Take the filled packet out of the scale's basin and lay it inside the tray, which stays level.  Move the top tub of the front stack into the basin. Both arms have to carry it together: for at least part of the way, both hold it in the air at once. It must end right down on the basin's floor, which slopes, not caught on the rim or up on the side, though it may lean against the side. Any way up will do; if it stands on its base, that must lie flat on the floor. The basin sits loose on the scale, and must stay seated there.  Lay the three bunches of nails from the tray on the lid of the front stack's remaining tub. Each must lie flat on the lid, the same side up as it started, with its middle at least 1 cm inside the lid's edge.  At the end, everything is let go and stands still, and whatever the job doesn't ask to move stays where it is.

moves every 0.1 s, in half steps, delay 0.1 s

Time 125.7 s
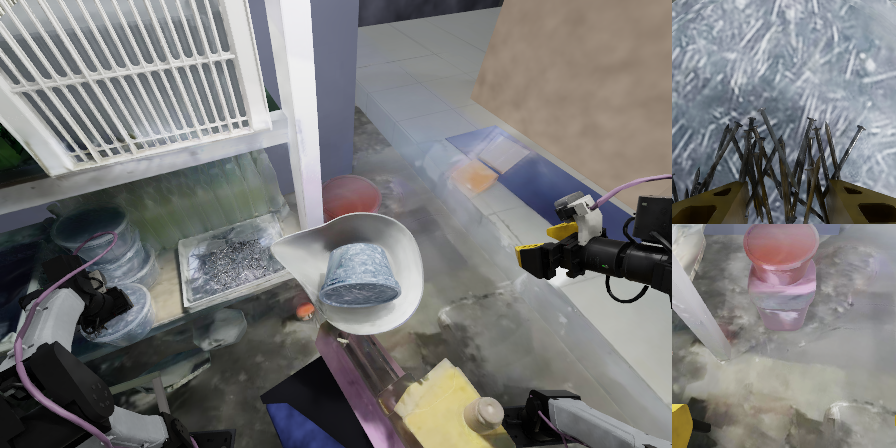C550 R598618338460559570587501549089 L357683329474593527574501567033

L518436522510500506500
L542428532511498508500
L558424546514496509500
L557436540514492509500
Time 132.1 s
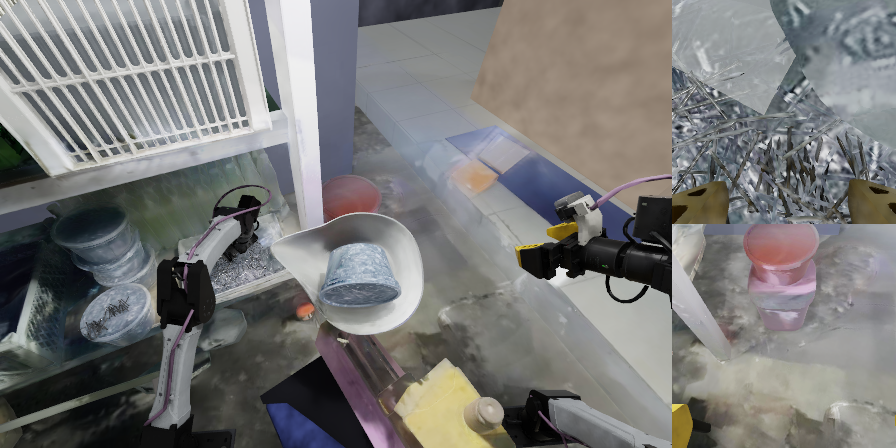C550 R598618338460559570587501549089 L414703393459588524558505581051

L511530508500508491500
L507534501496506493500
L506540495495506494500
L506542490492504493500
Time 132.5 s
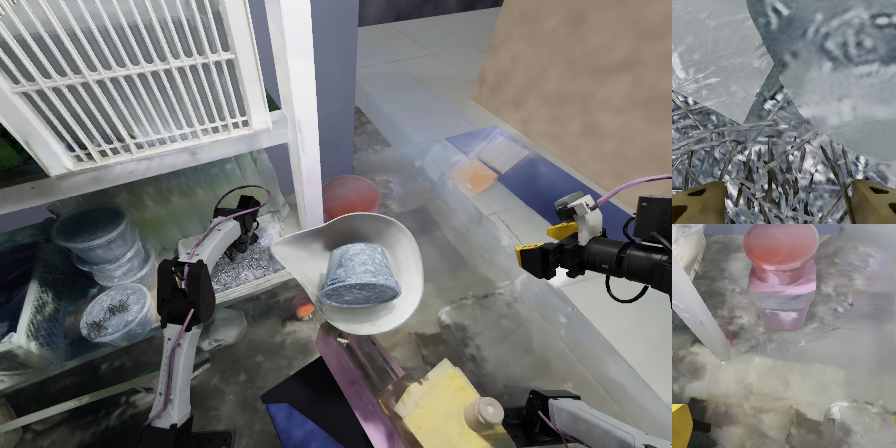C550 R598618338460559570587501549089 L415705395461588526560502580051

L507544487490504494500
L506548481487504493500
L508554480487506493500
L506554481487504493500
L507556478486504494500
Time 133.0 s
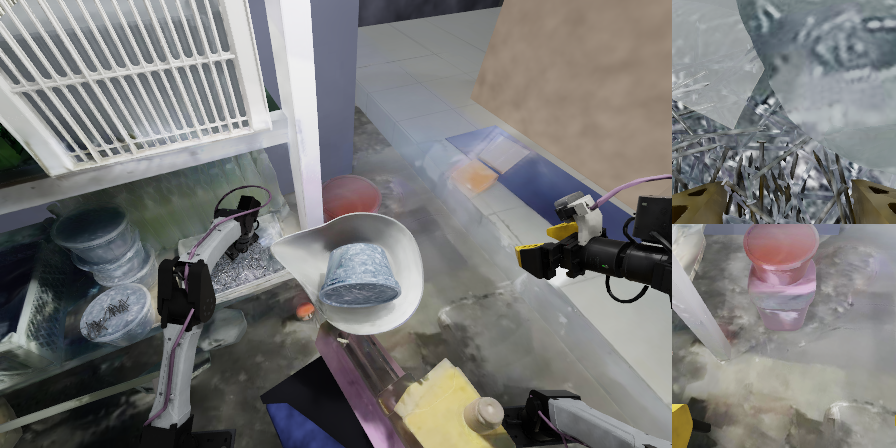C550 R598618338460559570587501549089 L415705396461588528560501580051

L509556477485504492460
L509556477485504492460
L508556476485504492467
L509556477484504490481
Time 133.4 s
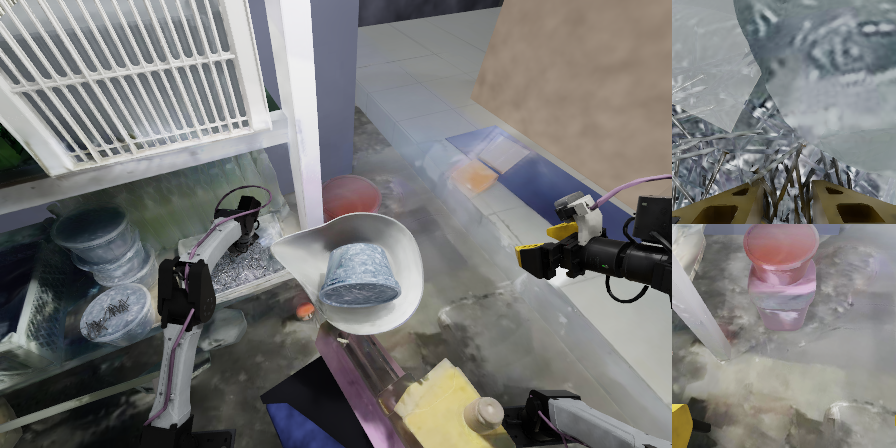C550 R598618338460559570587501549089 L415705396460587528560501580020

L508556476484504490481
L508556476484504490481
L510556477484506490490
L510556477484506490490
L510556477484506490490
L510556477484504490490
L510556477484504490490
L512556476484504490490
L510556477484504490490
L510556477484506490490
L505516479489504492490
L501476484495504494490
L491444473497506495490
L478412462500506496490
L458388436505508497490
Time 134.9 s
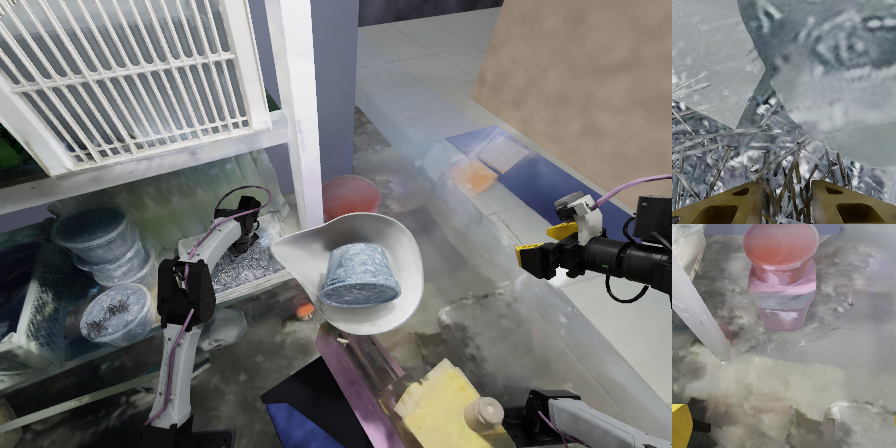C550 R598618338460559570587501549089 L414705394460588527560503580020

L441370425512508498490
L438384424514510497490
L444410437515512494490
L454440443512514494490
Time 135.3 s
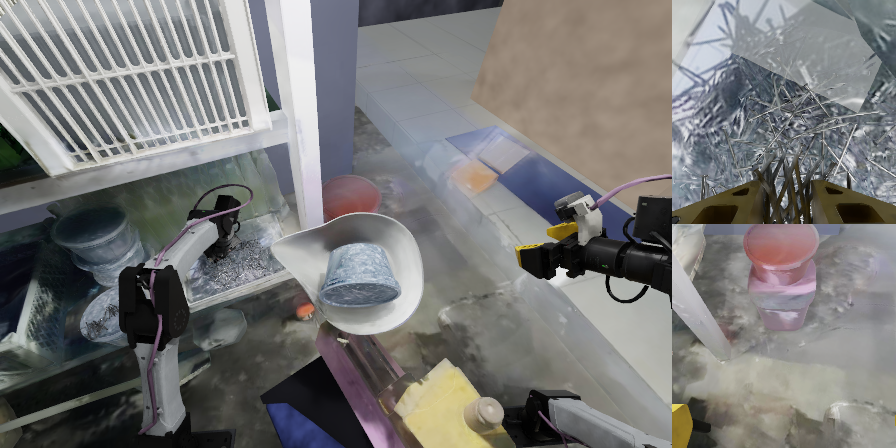C550 R598618338460559570587501549089 L404688379460588527562503579020

L474466459508514494490
L476464458508514494490
L472456456511514494490
L464450440511514494490
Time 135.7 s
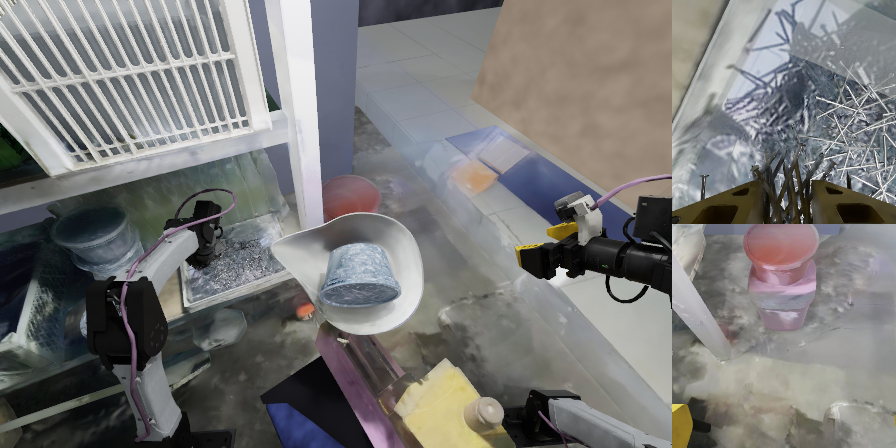C550 R598618338460559570587501549089 L399687371462588527564504577020

L468450456511510494490
L469450458512512496490
L472456454511514494490
L468462433506514495490
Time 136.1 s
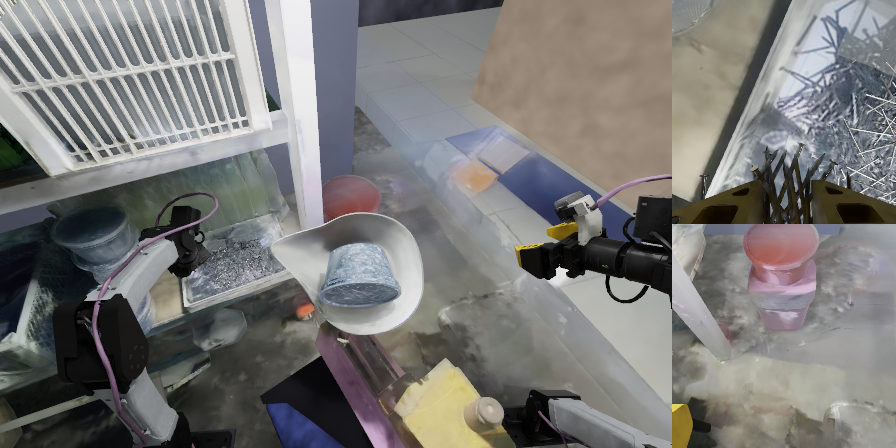C550 R598618338460559570587501549089 L392682363463588529566503575020

L472462451509512495490
L470460455509514495490
L468466451507516496490
L460468437506516495490
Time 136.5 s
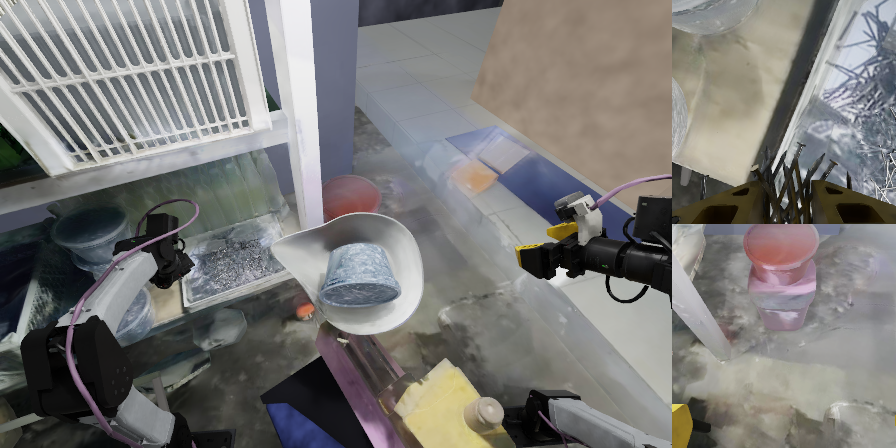C550 R598618338460559570587501549089 L385678352466589529568502573020

L470470455507512496490
L467474463507514496490
L461486464504518495490
L456494460503518494490
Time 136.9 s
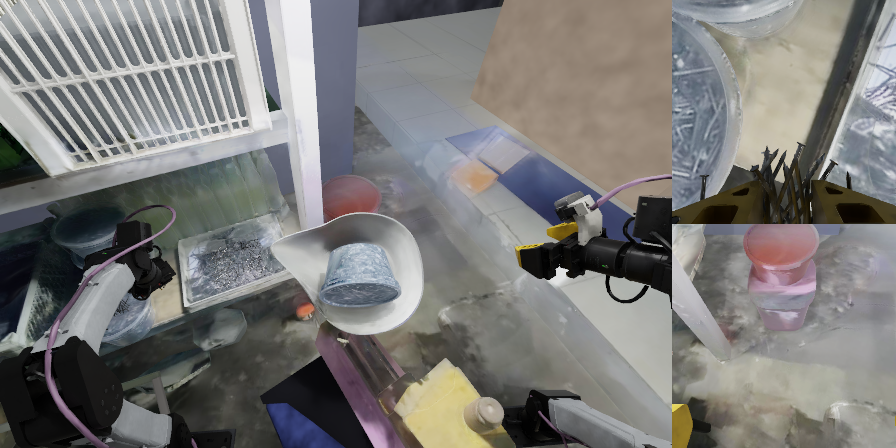C550 R598618338460559570587501549089 L378676345466589530569502572020

L443504460504516495490
L447514471504518495490
L468512485507518496490
L481524494507518496490
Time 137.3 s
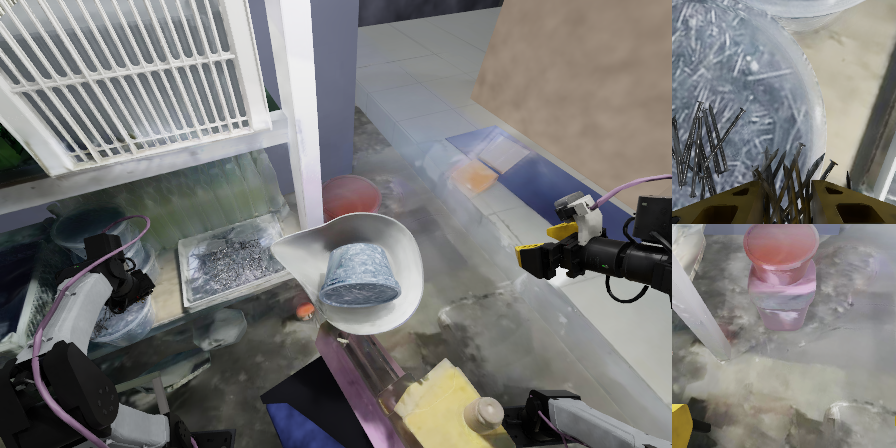C550 R598618338460559570587501549089 L367679337470592526571503571020

L490536498507516496490
L497540499506514495490
L500538500506510495490
L501524506507508496490
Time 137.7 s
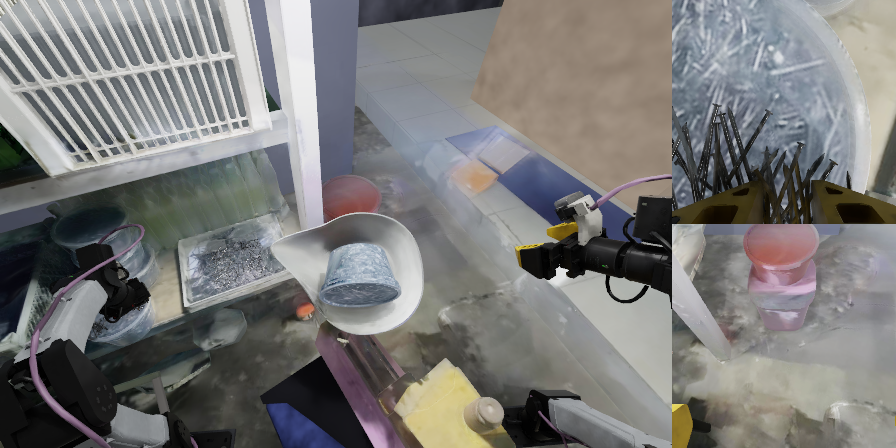C550 R598618338460559570587501549089 L365683335472592527574503568020

L507524501504506495490
L510524497502506495515
L511524494501506493515
L512524494501506493513
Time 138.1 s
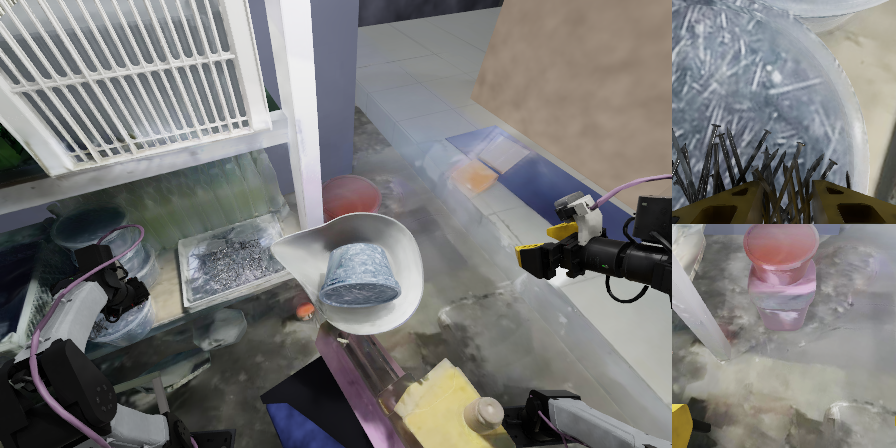C550 R598618338460559570587501549089 L364683337471591530574502567026

L512524489498504492500
L512524489498504492500
L512524489498504492500
L509474491505502497500
L505426493513500502500
L508388480515496508500
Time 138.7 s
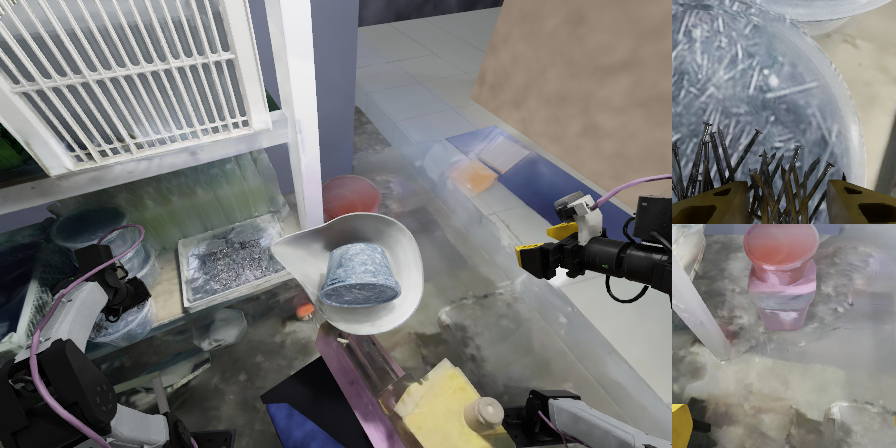C550 R598618338460559570587501549089 L364683337471591530574502567033

L508354471524490515500
L510342454528484519500
L515352438526480520500
L517368428521478518540
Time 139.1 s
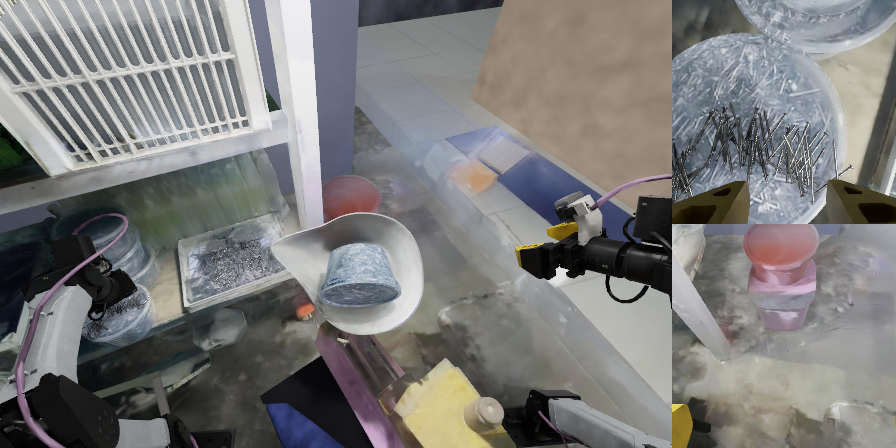C550 R598618338460559570587501549089 L365664332462585536571501571033

L519378425518476518540
L515418447513482511527
L510454468508490507507
L505484484504496503500
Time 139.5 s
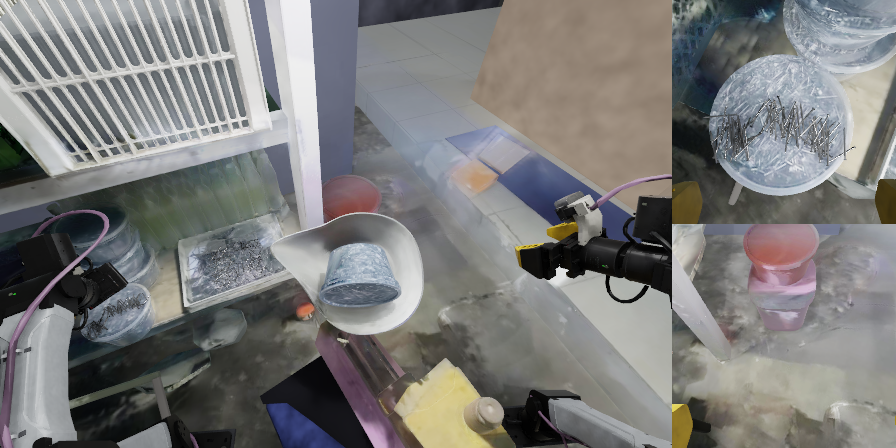C550 R598618338460559570587501549089 L367647323451579538563502578077

L506492495
L504490500507500501500
L504488503507502501500
L504488503508502503500
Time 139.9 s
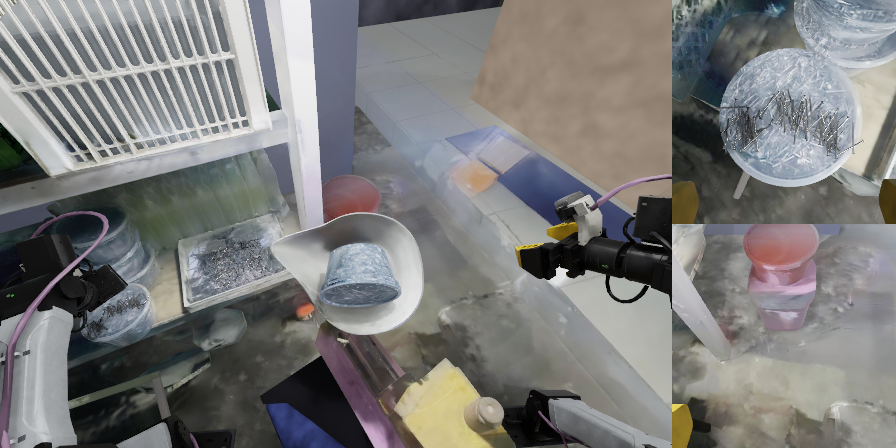C550 R598618338460559570587501549089 L367647321450579535561503579079

L504488503508502503500
L502488504508502503500
L505488504510502502500
L505488504510502502500
L505488504510502502500
L505488504510502502500
L505488504510502502500
L505488504508502503500
L505488504508502503500
L502488504508502503500
L502488504508502503500
L502488504508502503500
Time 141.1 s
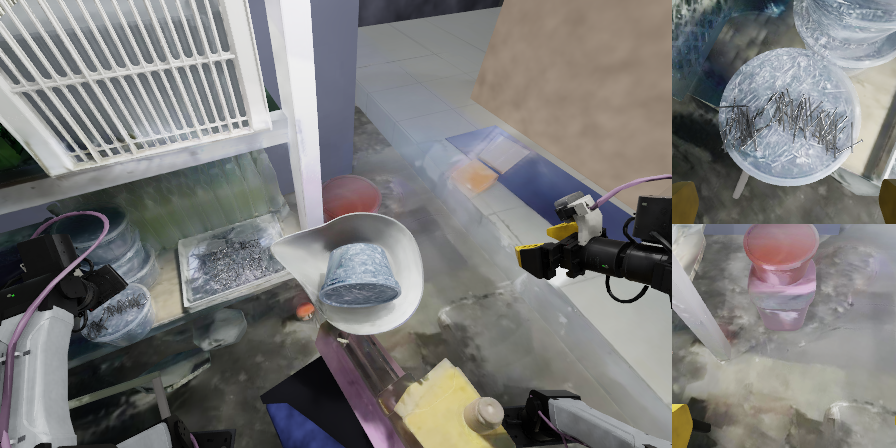C550 R598618338460559570587501549089 L367647321450579536561503579079

L502488504508502503500
L501488502508502503500
L501488502508502503500
L502490504507502501500
L502492504507502501500
L502494504
L502494504
L502494504
L502494504
L502494504
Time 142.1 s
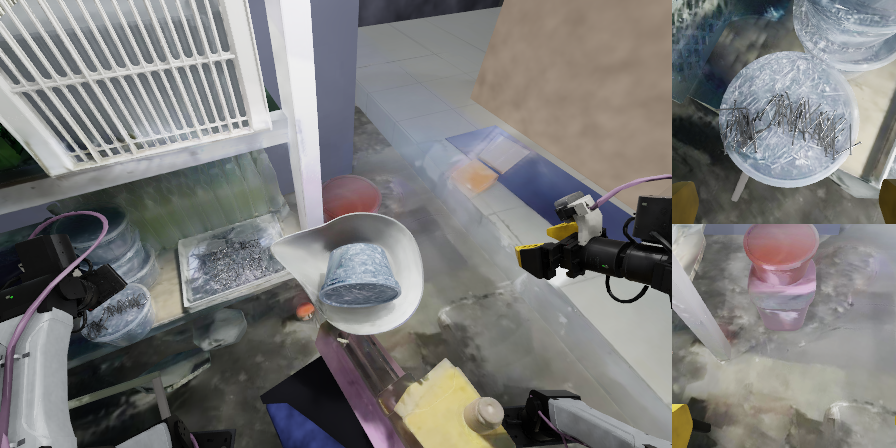C550 R598618338460559570587501549089 L367646321450578537561502579079

L502496504
L502500504
L504500503
L505500504
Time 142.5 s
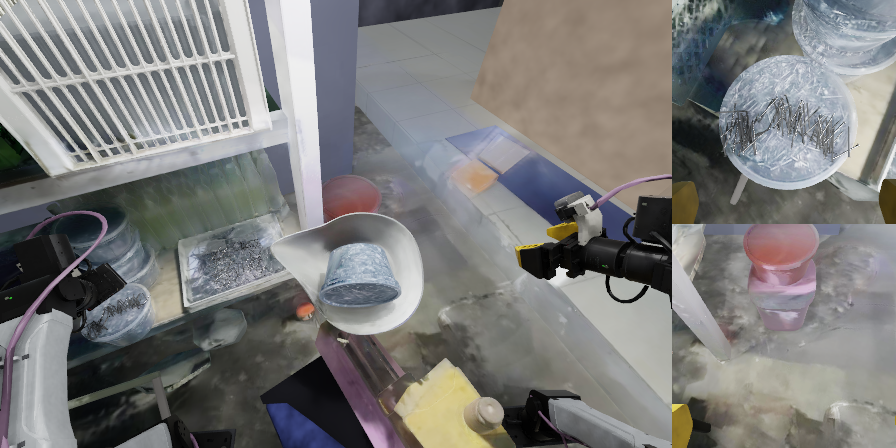C550 R598618338460559570587501549089 L367645322449578537561502579079

L505502504
L504502503
hold
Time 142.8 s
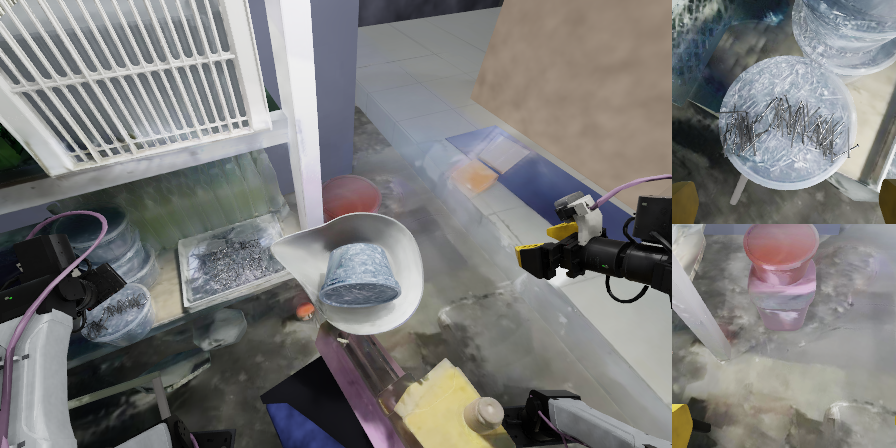C550 R598618338460559570587501549089 L367645322449578538561502579079

done
